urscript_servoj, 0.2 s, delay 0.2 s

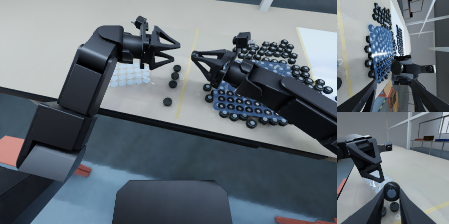R joints -32 41 51 -101 -51 13 0, 566 -64 127, 54 84 3, 84 -54 -3, 23. L joints 31 -14 -22 95 97 26 -68, 575 9 138, 12 -96 -24, -15 -26 95, 53. Torso joints 120. Base. Camera 217 24 422, 50 0 -87, 0 -100 0
servoj([-0.5563, 0.7119, 0.8888, -1.7543, -0.8959, 0.2270, 0.0029]) # right
rq_move(196) # right
servoj([0.5495, -0.2479, -0.3777, 1.6628, 1.6911, 0.4526, -1.1820]) # left
rq_move(119) # left
set_torso([0.120])
set_base([0.000, 0.000, 0.0000])

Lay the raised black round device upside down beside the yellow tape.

servoj([-0.5001, 0.6356, 0.8736, -1.7172, -0.7722, 0.3016, -0.3043]) # right
rq_move(222) # right
servoj([0.4765, -0.1648, -0.2685, 1.6554, 1.8406, 0.4782, -1.1720]) # left
rq_move(117) # left
set_base([0.000, 0.000, 0.0002])
